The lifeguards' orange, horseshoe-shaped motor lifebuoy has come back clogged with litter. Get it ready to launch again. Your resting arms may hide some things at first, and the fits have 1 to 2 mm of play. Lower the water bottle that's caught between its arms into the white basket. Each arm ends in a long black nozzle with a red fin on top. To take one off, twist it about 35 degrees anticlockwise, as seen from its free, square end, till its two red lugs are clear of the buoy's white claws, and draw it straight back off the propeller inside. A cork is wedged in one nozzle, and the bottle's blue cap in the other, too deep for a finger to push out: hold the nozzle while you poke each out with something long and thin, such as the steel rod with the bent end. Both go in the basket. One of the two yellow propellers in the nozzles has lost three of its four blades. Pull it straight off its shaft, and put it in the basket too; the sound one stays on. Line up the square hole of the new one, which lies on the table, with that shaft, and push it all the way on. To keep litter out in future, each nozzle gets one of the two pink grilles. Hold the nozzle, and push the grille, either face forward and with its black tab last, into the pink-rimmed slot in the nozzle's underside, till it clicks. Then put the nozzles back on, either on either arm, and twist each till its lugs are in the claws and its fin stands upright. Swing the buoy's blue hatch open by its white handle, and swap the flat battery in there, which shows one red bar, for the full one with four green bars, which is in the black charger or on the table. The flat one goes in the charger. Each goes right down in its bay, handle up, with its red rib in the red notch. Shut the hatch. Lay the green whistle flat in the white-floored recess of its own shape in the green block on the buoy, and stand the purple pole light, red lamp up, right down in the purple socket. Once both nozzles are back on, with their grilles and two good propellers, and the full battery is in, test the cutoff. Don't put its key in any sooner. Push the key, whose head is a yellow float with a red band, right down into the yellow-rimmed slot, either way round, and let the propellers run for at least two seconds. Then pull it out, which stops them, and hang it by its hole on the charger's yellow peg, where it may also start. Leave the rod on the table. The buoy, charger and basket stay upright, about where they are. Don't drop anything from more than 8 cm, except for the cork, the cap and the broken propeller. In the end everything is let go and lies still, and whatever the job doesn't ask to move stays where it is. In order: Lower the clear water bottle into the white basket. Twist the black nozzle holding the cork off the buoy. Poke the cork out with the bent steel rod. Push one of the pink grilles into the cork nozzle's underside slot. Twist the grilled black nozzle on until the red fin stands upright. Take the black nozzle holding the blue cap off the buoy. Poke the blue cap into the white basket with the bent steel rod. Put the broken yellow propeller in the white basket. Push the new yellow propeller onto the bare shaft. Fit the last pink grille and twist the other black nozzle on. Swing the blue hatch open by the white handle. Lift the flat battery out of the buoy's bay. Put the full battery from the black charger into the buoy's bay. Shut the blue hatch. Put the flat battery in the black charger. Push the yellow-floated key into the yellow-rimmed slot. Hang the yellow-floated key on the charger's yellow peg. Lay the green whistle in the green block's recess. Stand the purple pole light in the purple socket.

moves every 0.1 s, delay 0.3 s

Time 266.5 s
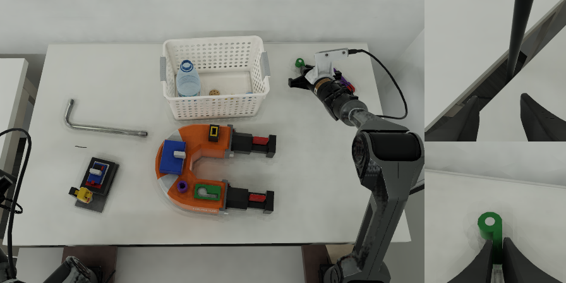C568 R569704395486556582599501517007 L385672291454574549574501567035

R494483457494512512494 L560480526502540506500
R493484458495511512494 L562480521503540506500
R492485458495510512494 L563479517504541506500
R491486458496509512494 L565478512506541507500
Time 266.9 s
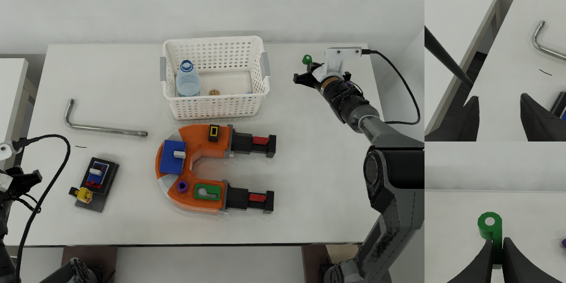C568 R569690382490556582599512503007 L404665302477570568597508524035

R489487458496509512493 L566477508508541507500
R488489459496508513493 L567477501509540506500
R487490459496507513494 L567477496510540505500
R484492459496505513493 L567477490512540505500
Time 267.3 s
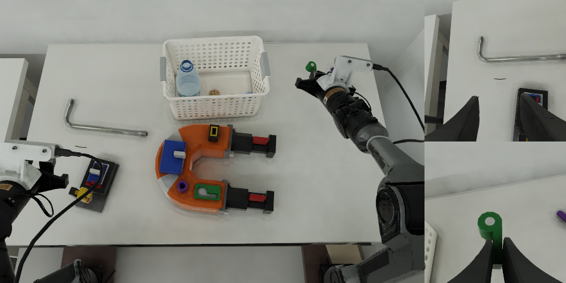C568 R567681370492555583597524493007 L421659306500566575597517484035

R483492459497504513493 L567476485513540504500
R482494460497503514493 L566475478515540503500
R482494462497503514494 L565476474515540502500
R483494462497503514493 L564476469515540501500
